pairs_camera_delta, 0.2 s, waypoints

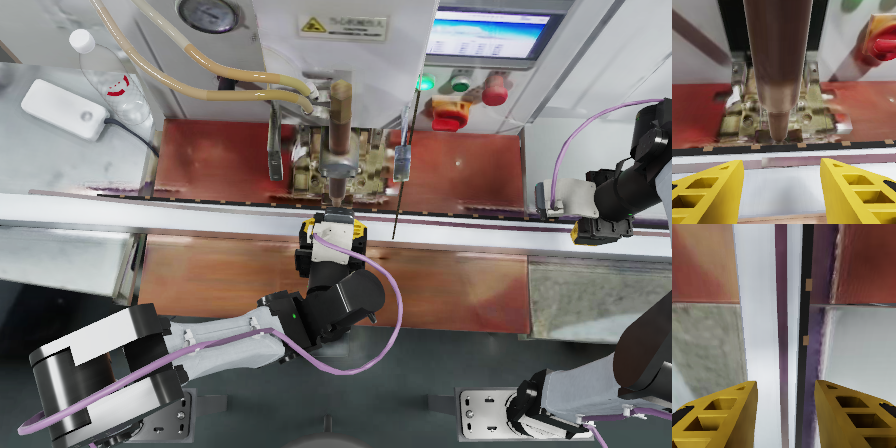R 372 -4 824, -15 30 94, 4 -95 31, 31. L 0 1 834, 10 -77 63, 99 9 -5, 46. Camera 877, 1 -30 -95

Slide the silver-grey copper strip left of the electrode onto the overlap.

R: position x=-1 y=-7 z=-32 rotation rx=+0.9 ry=+0.4 rz=+0.2 grip=+1 | L: position x=-3 y=+6 z=+19 rotation rx=+0.0 ry=-1.9 rz=-1.4 grip=-1
